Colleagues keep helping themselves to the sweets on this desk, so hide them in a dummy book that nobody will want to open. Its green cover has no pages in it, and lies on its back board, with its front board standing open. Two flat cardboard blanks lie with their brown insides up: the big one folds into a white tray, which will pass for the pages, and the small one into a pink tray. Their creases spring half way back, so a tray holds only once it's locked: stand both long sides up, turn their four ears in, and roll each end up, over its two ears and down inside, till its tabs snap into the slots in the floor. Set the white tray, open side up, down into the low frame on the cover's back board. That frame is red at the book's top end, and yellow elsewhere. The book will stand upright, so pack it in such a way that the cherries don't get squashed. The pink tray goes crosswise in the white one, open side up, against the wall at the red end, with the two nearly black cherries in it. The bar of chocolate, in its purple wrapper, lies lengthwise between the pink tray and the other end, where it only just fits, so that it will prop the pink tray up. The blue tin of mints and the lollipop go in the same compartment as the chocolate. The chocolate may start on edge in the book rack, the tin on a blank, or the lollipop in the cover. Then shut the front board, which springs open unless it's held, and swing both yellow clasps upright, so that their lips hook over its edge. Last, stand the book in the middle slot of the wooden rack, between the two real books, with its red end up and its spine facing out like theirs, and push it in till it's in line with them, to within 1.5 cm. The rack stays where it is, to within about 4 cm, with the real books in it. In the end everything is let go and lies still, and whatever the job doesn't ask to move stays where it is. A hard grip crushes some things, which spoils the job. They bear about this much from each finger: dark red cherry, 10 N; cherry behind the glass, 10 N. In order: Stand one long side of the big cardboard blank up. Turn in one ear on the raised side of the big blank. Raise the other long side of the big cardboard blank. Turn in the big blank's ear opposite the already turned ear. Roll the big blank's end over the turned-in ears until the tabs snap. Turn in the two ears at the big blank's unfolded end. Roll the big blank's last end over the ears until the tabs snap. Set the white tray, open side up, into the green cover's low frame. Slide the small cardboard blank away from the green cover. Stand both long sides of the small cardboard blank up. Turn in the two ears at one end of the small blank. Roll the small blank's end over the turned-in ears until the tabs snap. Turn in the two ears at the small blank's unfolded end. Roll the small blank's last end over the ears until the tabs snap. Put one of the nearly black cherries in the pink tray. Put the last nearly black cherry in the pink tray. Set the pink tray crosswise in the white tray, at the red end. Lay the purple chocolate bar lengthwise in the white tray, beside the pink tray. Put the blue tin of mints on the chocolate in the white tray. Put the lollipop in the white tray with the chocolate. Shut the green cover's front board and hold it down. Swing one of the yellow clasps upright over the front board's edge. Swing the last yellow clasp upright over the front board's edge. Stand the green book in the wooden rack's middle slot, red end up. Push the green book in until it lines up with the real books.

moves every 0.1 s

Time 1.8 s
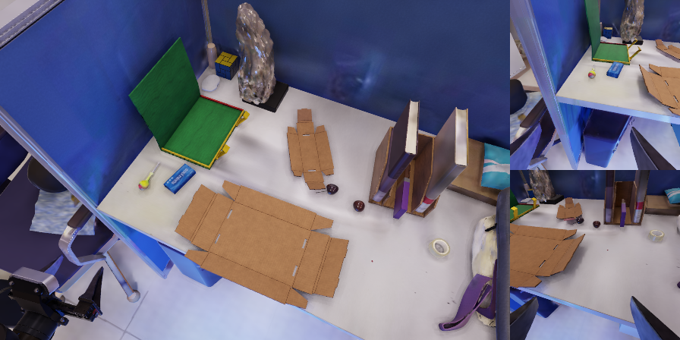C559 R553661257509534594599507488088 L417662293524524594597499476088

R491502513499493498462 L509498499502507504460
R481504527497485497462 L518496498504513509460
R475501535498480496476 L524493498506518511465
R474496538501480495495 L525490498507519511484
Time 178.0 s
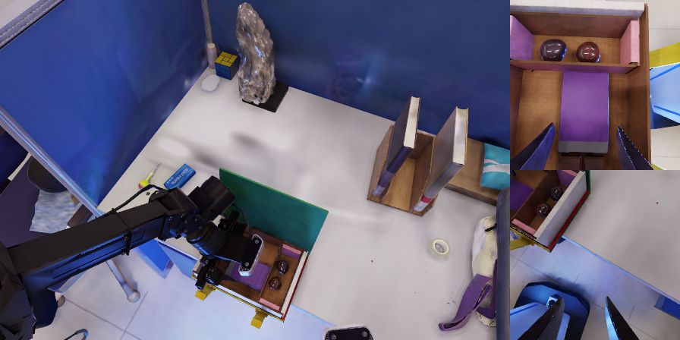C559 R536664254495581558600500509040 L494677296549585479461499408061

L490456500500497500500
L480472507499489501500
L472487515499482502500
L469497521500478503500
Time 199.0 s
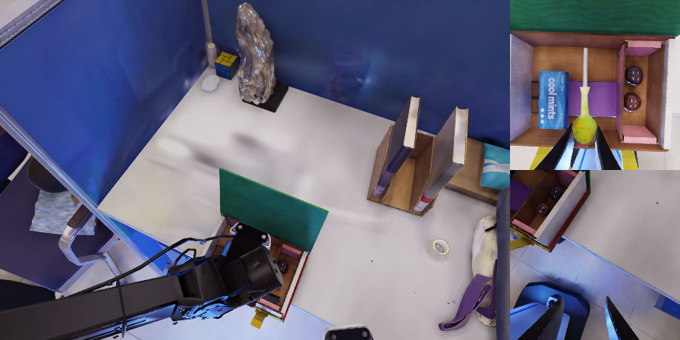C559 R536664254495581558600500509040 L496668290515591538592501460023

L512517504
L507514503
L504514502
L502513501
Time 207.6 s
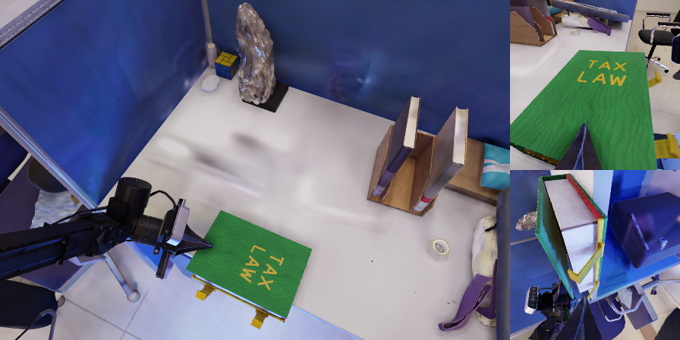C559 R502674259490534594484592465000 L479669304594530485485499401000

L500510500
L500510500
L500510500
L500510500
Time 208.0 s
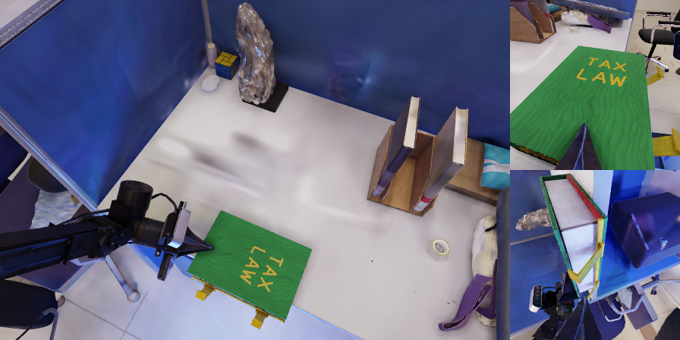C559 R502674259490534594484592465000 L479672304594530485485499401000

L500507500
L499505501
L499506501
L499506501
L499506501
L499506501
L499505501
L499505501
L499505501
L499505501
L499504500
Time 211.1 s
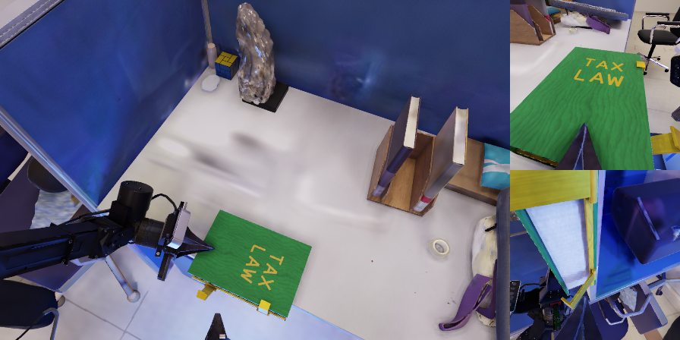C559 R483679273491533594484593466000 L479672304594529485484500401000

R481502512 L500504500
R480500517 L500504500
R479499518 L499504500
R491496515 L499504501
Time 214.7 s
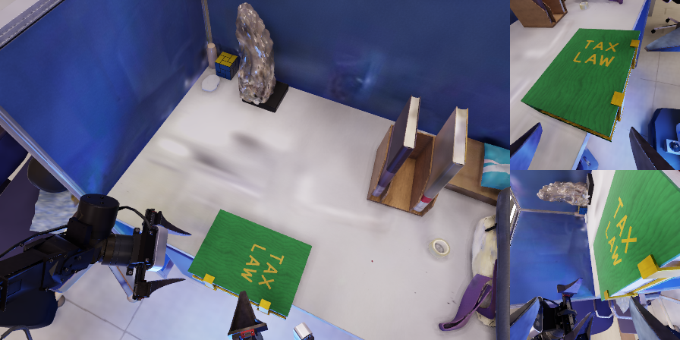C559 R499657275479520596514598483086 L467666297586550508497520402086

R511492488504478480500 L502493491520492506500
R508497489504478480500 L509494492520492506500
R507499490503478480500 L513495493519491506500
R505500492503477480500 L516496494518491506500
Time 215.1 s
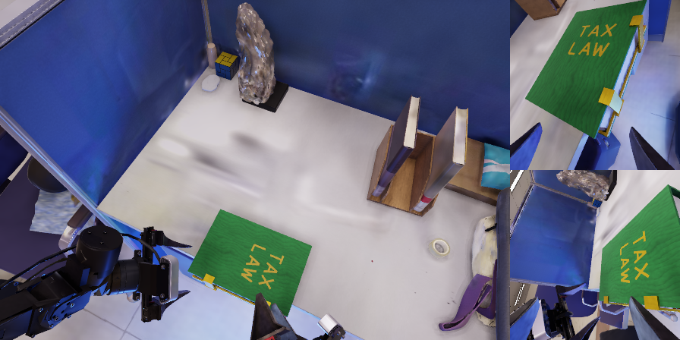C559 R508650275467515593536593497086 L469669292576558528501542409086

R503501493503477480500 L517495495518490505500
R501502493503477481500 L518495495519490505500
R500500494503477482500 L518494495519490505500
R500498495504477483500 L519494496519490504500
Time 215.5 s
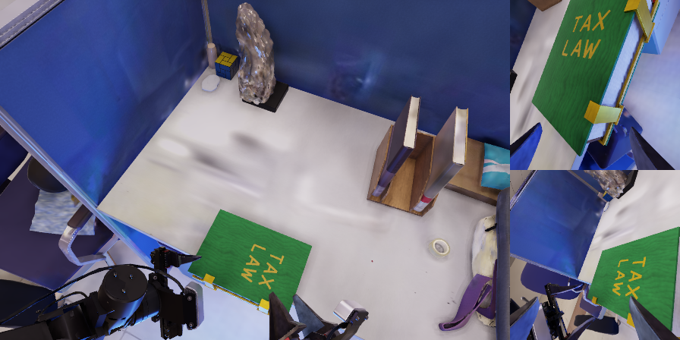C559 R515647276455517588555582513086 L474671288563560549502562422086

R500498495504477483500 L518496495518490504500
R500498495504477483500 L519496494518490504500
R501497494504477484500 L519495493517490504500
R501498494503477484500 L520493494518489503500
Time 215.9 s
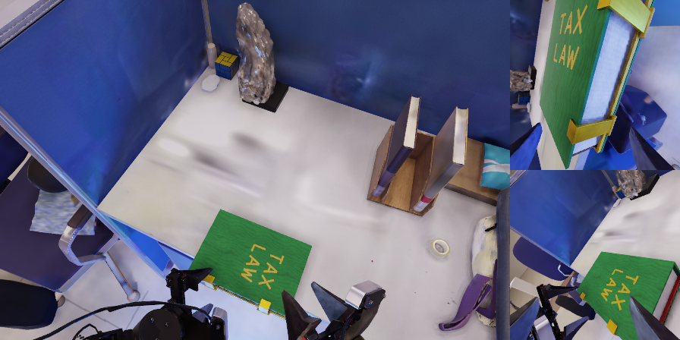C559 R521642278444520580568566531086 L480674285549555568499578438086

R501498494503477484500 L520493494518489503500
R501497493503477485500 L519494493517490503500
R502497493503477486500 L519495492517490504500
R501496492504477487500 L519496491517490504500
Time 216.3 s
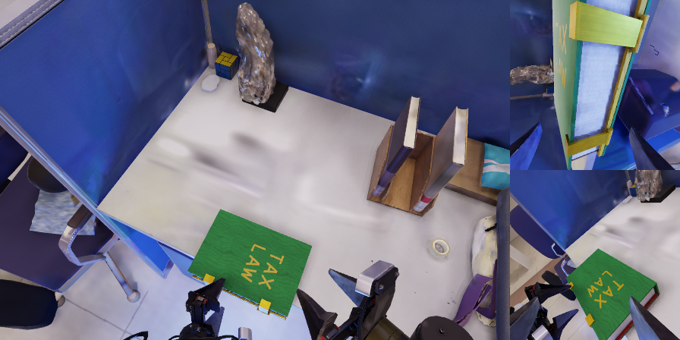C559 R527638280435528570573547549086 L486676281534542584494590457086

R501496492504477487500 L519497491517490504500
R502495492504478487500 L517496492515491503500
R502494492504478488500 L515496492513492502500
R502493492504478489500 L511495495509494500500
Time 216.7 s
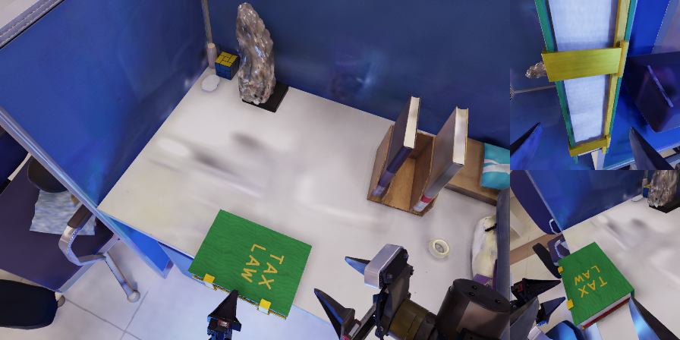C559 R533635282430538560570525566086 L491678278521528594487596474086

R502492492504478490500 L508495496506497499500
R502491492504478491500 L506494499503498497500
R501489492504479491500 L506494499501500496500
R500489492504481493500 L505494500500500495500
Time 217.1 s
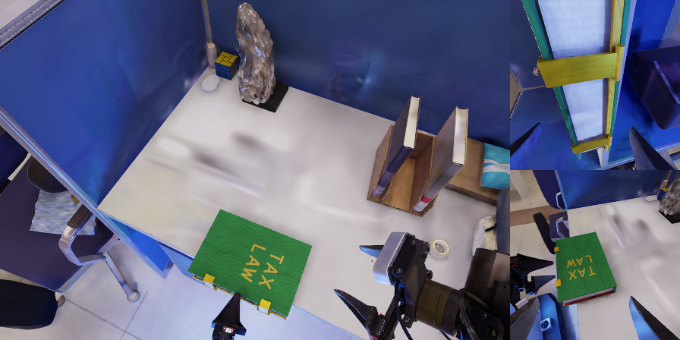C559 R539631282428549548558505581086 L491678277518524595486597478086

R499490493503483494500 L505494500499500495500
R496494494501487498500 L505495499499500496500
R493495494500491502500 L505495499499500496500
R490497494499494505500 L504496499499500496500
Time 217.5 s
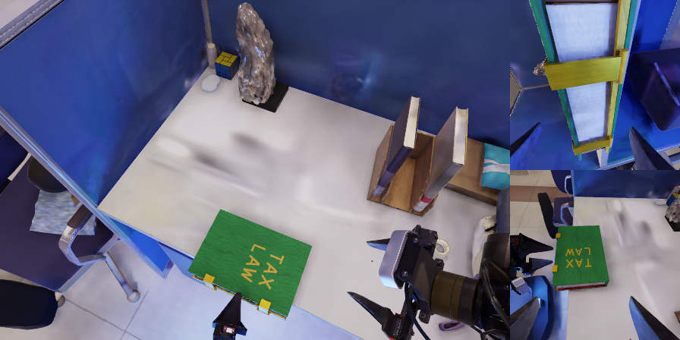C559 R542629282428555542548495588086 L492677277518524595487597478086

R489497495498496507500 L502497500500500497500
R488497496497497508500 L502497500
R488497496497498508500 L501498500
R488497496497498508500
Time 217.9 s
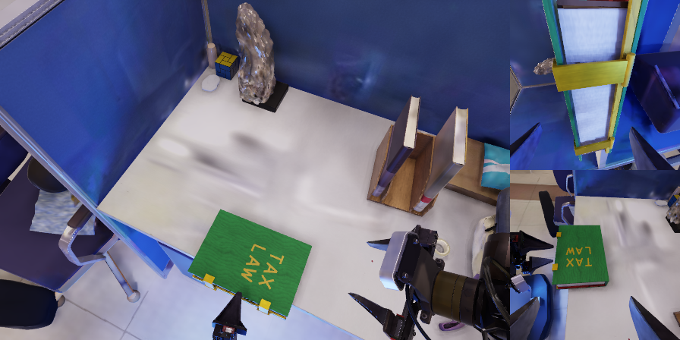C559 R542629282428555542547494588086 L492676277519523595490597478086

R488497496497498508500
R490496497498498507500
R493498498498499505500
R496499499499500503500
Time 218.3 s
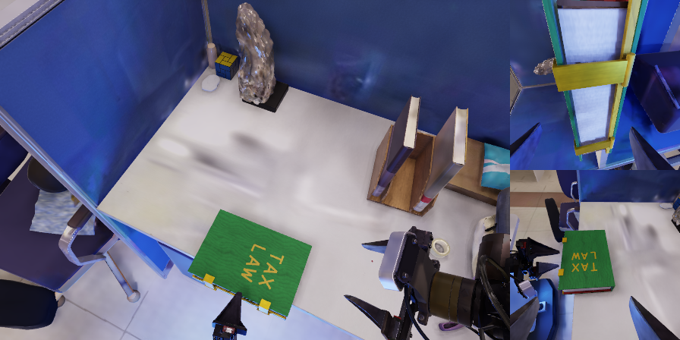C559 R540629281424552539546499589086 L492676277519523595489597478086

R498499500
hold
hold
hold
L502502508
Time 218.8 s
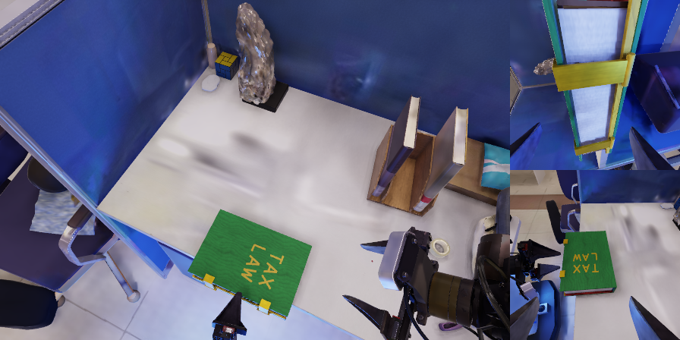C559 R540629281424551539546500589086 L493676278519523595490597478086

L504504516
L506506521
L506507522500499501500
L507507521
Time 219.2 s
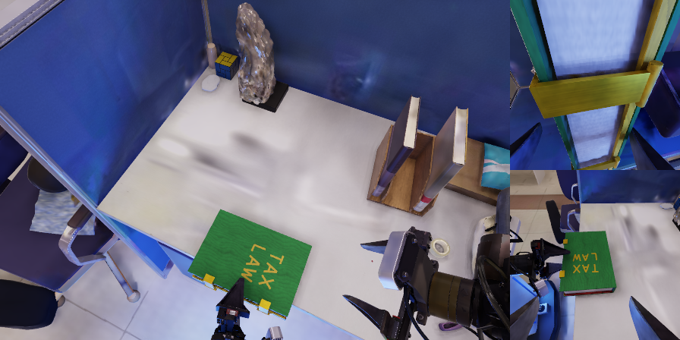C559 R540629281424551539546500589086 L493678284518523596490597478086

L507506519
L505504513
L504497508
L503491506
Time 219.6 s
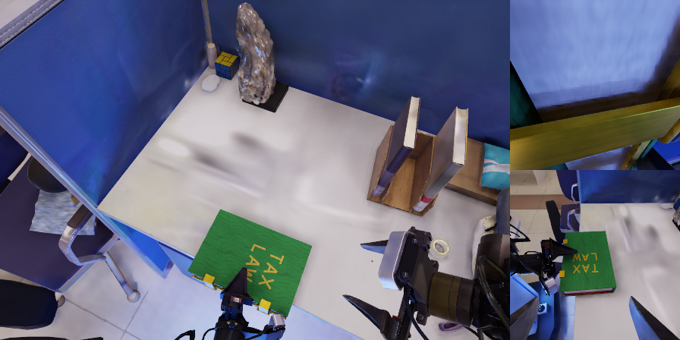C559 R540629281424551539546500589086 L495678290518524596489597478087

L503485505
L502481503
L502484503
L501491502
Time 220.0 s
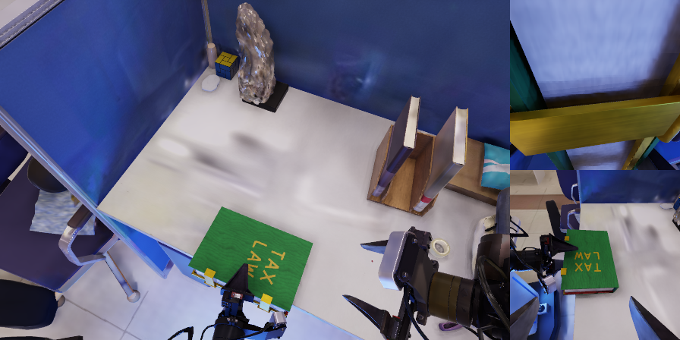C559 R540629281424551539546500589086 L495674290518524595488597478087

L501495502
L501496502
L501496502
L501495502
L500496502
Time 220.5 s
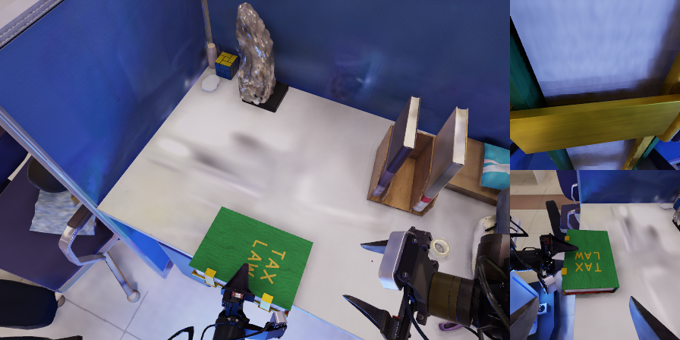C559 R540629281424551539546500589086 L495674291518524595488597478087

L500497502
L500498501
L500498501
hold
hold
